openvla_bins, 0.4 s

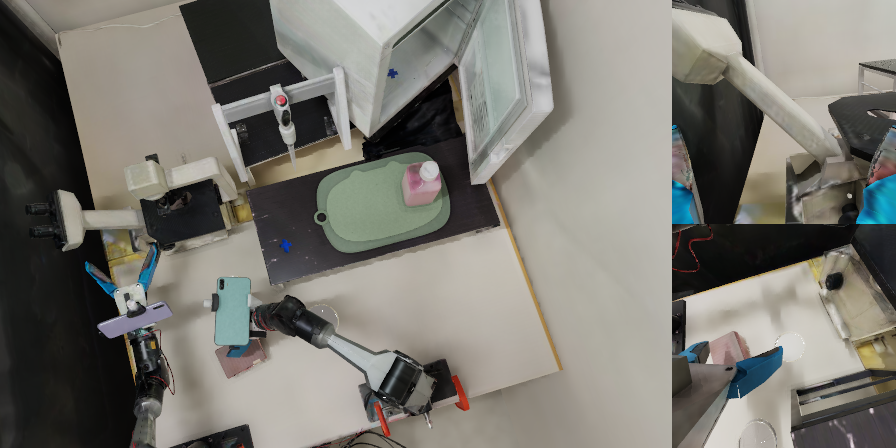R -257 255 1408, -57 17 81, 2 -98 22, 134. L -512 68 1332, -31 -93 19, 94 -28 17, 142. Camera 1534, 0 -20 -98

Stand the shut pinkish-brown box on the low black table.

138 163 124 126 111 65 252 128 128 128 128 128 128 255
